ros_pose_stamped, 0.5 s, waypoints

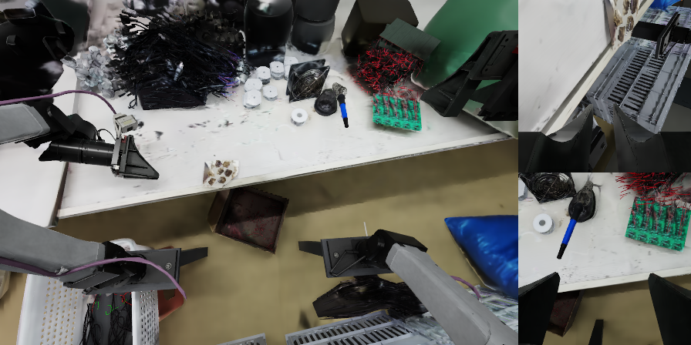R 270 -357 308, 85 -2 -53, -2 -100 0, 87. L 237 261 69, 2 -85 -53, -10 -53 84, 19. Camera 56 -4 551, 33 -4 -94, -6 -100 2
right_pose: {position: {x: 0.2697, y: -0.3566, z: 0.3075}, orientation: {x: 0.874, y: -0.010, z: 0.486, w: 0.004}}
right_gripper: {position: 0.0870}
left_pose: {position: {x: 0.2369, y: 0.2613, z: 0.0693}, orientation: {x: 0.873, y: -0.038, z: 0.032, w: 0.485}}
left_gripper: {position: 0.0191}

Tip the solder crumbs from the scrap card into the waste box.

left_pose: {position: {x: 0.2417, y: 0.2326, z: 0.0350}, orientation: {x: 0.832, y: -0.052, z: 0.025, w: 0.552}}
left_gripper: {position: 0.0185}
